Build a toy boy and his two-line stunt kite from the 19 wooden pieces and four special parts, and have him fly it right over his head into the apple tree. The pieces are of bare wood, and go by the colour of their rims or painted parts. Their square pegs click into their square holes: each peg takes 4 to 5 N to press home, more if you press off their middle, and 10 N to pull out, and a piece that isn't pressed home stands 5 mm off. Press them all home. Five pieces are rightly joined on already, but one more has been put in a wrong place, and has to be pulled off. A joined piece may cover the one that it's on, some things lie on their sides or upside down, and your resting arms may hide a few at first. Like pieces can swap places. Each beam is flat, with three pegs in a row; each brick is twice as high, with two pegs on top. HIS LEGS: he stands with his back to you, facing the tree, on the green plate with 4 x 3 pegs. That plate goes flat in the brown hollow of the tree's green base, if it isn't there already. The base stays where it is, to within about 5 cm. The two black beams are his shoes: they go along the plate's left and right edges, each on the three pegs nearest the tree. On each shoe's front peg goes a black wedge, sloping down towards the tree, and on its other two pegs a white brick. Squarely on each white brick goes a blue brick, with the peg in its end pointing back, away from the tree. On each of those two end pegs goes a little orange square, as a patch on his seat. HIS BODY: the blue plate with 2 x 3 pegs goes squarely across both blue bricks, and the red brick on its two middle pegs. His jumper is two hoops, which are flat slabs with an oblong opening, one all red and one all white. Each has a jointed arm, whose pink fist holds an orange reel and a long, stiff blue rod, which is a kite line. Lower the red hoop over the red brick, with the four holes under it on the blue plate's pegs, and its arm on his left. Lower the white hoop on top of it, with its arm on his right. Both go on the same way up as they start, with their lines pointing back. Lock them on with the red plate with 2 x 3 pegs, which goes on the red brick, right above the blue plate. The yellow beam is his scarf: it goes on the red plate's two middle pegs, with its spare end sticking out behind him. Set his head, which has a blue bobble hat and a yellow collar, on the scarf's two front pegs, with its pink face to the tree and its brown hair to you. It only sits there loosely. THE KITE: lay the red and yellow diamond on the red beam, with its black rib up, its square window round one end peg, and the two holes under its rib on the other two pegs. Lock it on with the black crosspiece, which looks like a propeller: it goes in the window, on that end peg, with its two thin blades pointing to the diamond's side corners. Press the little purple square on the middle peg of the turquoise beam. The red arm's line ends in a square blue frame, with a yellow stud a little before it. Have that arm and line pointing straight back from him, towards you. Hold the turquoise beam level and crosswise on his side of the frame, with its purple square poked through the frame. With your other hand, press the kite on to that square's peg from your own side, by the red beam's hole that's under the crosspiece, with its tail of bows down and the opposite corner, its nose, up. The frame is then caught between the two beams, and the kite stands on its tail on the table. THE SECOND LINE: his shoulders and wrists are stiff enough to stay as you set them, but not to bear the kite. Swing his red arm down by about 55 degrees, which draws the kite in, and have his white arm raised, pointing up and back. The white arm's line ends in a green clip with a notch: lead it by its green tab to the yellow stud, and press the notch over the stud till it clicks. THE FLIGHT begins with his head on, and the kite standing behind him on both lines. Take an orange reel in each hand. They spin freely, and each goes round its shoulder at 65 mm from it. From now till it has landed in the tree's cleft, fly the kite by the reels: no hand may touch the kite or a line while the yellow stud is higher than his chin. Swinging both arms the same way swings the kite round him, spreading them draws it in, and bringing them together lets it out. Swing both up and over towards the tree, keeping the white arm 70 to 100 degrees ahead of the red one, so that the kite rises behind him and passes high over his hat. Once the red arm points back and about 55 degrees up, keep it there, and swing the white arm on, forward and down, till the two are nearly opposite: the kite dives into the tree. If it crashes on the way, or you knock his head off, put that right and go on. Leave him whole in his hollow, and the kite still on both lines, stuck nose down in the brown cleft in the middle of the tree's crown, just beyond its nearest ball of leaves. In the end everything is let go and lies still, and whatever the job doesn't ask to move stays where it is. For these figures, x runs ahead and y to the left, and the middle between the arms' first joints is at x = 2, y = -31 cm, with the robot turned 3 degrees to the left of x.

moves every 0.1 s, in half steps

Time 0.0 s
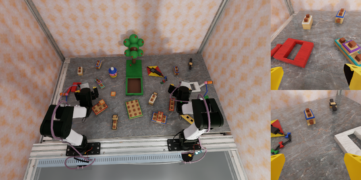C559 R575725392517541590597509477094 L412724385470543585595507529093

R479466521496494503500 L521462520497506496500
R456432543492490503500 L542426537495512493500
R441404547487486504500 L560396541489516490500
R430394537482484504500 L569380532488518487500
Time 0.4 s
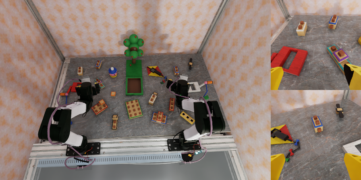C559 R570714399512542590598510482094 L418713391476545586597506524093

R436416499470484503500 L564398496477516488500
R440436472460486500500 L558422469465516489500
R446434446455486500500 L553426444462516492500
R450422430458486499500 L547418427462516492500
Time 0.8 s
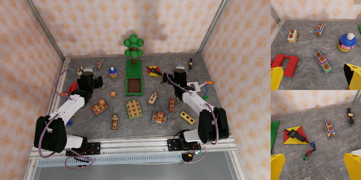C559 R560699398504554584599508490094 L427697390486555582599503515093

R461416409461488498500 L539416408464514491500
R468418395461488498500 L531416397466512492500
R481426381460488496500 L522424384465512494500
R490430372462490495500 L516428378465510494500
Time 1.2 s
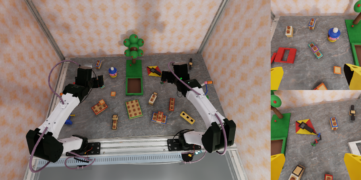C559 R554685389499564577600507495094 L432684380493564576600502508093

R500444375465492494500 L506442380469508496500
R506454380469492496500 L502452385472508497500
R511462389473494496500 L497462394475506496500
R513468393473494496500 L494464394477506497500
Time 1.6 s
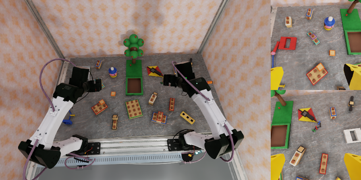C559 R553676372497574567600504500094 L434674365498574567600501503093

R512468394476494495500 L493466398477504497500
R515470402478496496500 L492470404479504498500
R512480426484498496500 L492478427485502499500
R515484434486498497500 L492484436487502498500
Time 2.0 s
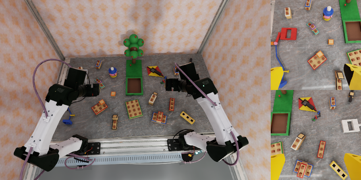C559 R554672361497580559600502503094 L433671354499580560600501500093

R514486440488498496500 L491484442489502499500
R512480444490498497500 L492478445492502498500
R511478447494498499500 L494474450495502497500
R512480454 L494478454495502497500
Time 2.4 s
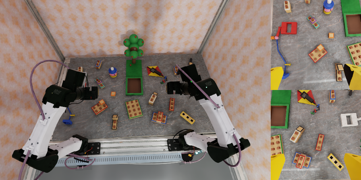C559 R555671355497584555600500504094 L432670349499583556600501499093

R512482459496500500500 L494480459
R510482462 L495482462496500498500
R508480466497500501500 L495480462497500496500
R508482466496498498500 L494478463
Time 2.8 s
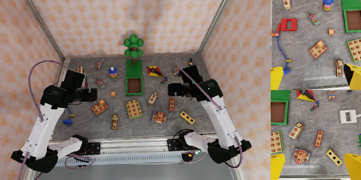C559 R556670352498585553600500505094 L432670346500584554600502498093

R506482470 L494480468499500497500
R506484474 L495482473
R506488479 L497484479
R506486483 L498484481
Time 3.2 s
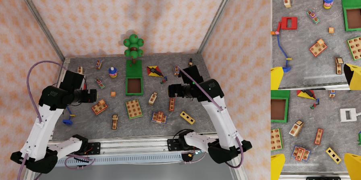C559 R556670350498586551600499506094 L432669344500585553600502498093

R505486485 L497484483
R507486486 L497484483
R507484486 L496484485
R507486486 L496484485
R507486486 L496484485
R506486487 L496484485
R506484487 L496484485
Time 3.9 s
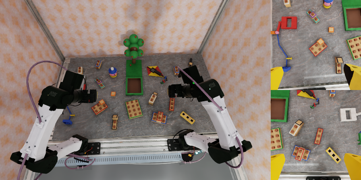C559 R556670350498586551600499506094 L432669343500585553600501498093

R506484487 L498486486
R507484486 L498492490
R507486486 L501498494
R507486486
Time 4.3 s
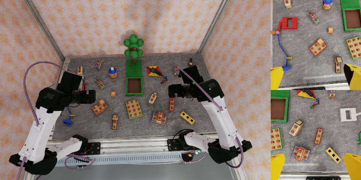C559 R556670350498586551600499506094 L431667342501584554600500498093

R506486487
R506486487
R506486487
R484498501501500503500 L517510520497510496500
R459512515496496503500 L534518539494520495500
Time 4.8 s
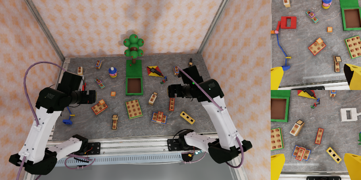C559 R555670350497586551600500507094 L432667341503585553600499497093

R447520525494496504500 L545526554492526494500
R439532537495498502500 L553530569495532493500
R431538544496500503500 L555532579497536492500
R432538542498498504500 L554532576500536491500
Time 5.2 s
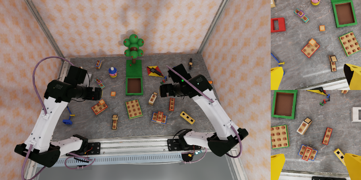C559 R544675353493589545599501512094 L439672349511588547599496484093

R433540536499500502500 L551532572503538490500
R432542533499500502500 L553538573501538489500
R432546529497500501500 L548542571501536489500
R434552525498502499500 L548546571502538487500
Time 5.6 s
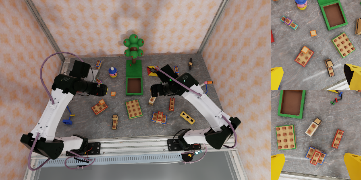C559 R533682356491591541599503516094 L446676357523587543595490469093

R432554520498502499500 L546548570504540487500
R436552517499500497500 L543544566504538487500
R436554513499500497500 L542548568507538486500
R435556510499502497500 L542548568507540486500
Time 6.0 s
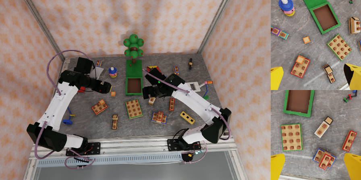C559 R524689357489592538598504519094 L451680364533586539589485457093

R439556505499502497500 L538548563507538486500
R439560501500502496500 L536548563510538485500
R441562497500502496500 L533548559512538481500
R442560496500500496500 L530548555512536481500
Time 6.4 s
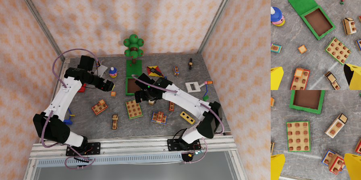C559 R512698355489593534597504522094 L456686373546582534579480442093

R444564492500500496500 L529550555512536481500
R445566488501500494500 L529552555514538480500
R449566486501502494500 L525552548514536480500
R451570482501502494500 L522556549517536479500
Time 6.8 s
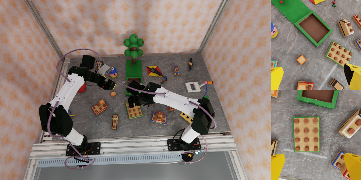C559 R502707351489594532597503525094 L459692380557577530568477430093

R453574481501502494500 L522556549518538478500
R467564486501502494500 L519550543517534479500
R479564498503504495500 L515554541521536477500
R489566508504504496500 L515558541522538473500
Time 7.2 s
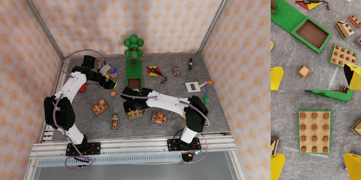C559 R497715348489595530596503526094 L461697385565571527557477421093

R496552509505504494500 L511566541527540469500
R498536508505504494500 L509570540529540468500
R501520507506502496500 L505568531532538467500
R504514506505502494500 L504558529536538464500
